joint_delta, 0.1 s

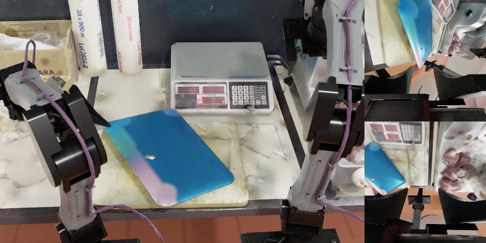R joints -12 85 110 -87 -5 -10, 276 -281 312, 47 -1 -88, -2 -100 0, 87. L joints 32 75 61 -75 52 10, 215 211 196, 42 -66 -62, 17 -62 77, 59. Camera -529 59 889, 74 -5 -67, -6 -100 0

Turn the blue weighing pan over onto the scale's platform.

L523522398542621543499
